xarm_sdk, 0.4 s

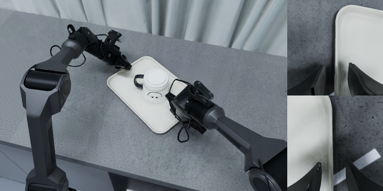R 331 -23 19, 36 -2 -93, -54 -82 -19, 29. L 496 235 24, 37 -49 -79, -50 -82 27, 29. Camera -114 -4 720, 57 16 -81, 27 -96 0
right.set_servo_cartesian([331.0, -23.2, 19.0, -168.3, -18.1, -36.8])
right.set_gripper_position(247)
left.set_servo_cartesian([495.7, 234.8, 24.5, 160.8, -33.5, -20.7])
left.set_gripper_position(248)

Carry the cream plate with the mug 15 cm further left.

right.set_servo_cartesian([305.5, -45.2, 81.9, -166.7, -18.6, -37.7])
right.set_gripper_position(254)
left.set_servo_cartesian([483.1, 267.7, 80.6, 161.9, -34.8, -21.9])
left.set_gripper_position(253)
